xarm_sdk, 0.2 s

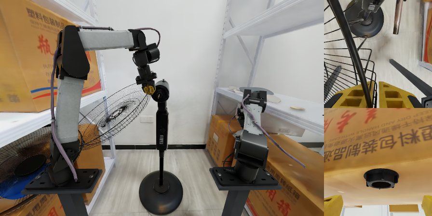R 382 -680 647, -21 -49 -84, 93 -36 -2, 80. L 290 34 1008, 24 -23 -94, -8 -97 22, 3. Camera -308 -4 1127, 95 -3 -32, -3 -100 2
right.set_servo_cartesian([382.2, -679.9, 646.6, -178.8, 32.3, 69.4])
right.set_gripper_position(723)
left.set_servo_cartesian([289.9, 34.0, 1008.0, 166.9, -14.5, -1.4])
left.set_gripper_position(31)

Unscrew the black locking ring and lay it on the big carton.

right.set_servo_cartesian([382.1, -679.9, 646.6, -178.8, 32.3, 69.4])
right.set_gripper_position(724)
left.set_servo_cartesian([290.8, 50.3, 976.4, 174.4, -11.7, -5.8])
left.set_gripper_position(0)
